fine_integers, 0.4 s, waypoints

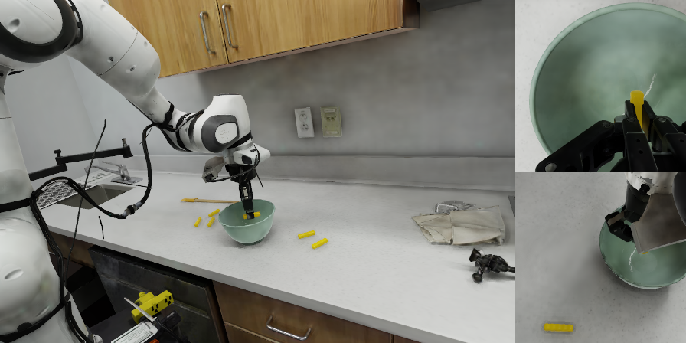R 503 141 75, 0 4 -100, 51 86 3, 11. Camera 118 -556 467, 50 80 -32, 80 -57 -17
50318,14096,7518,-8293,-30186,-529,1056

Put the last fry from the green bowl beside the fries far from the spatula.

49435,13573,11553,-8355,-30434,-546,20
